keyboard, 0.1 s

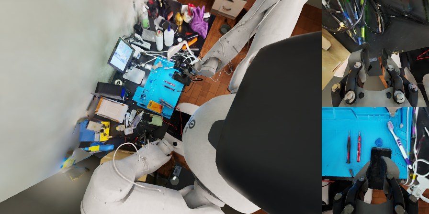R 135 778 339, -55 81 21, 36 0 93, 17. L -45 831 -163, -22 98 -1, 69 16 70, 21. Camera 895, 0 99 11, 100 0 0

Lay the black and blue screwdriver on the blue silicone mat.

L> a3 f2 s5
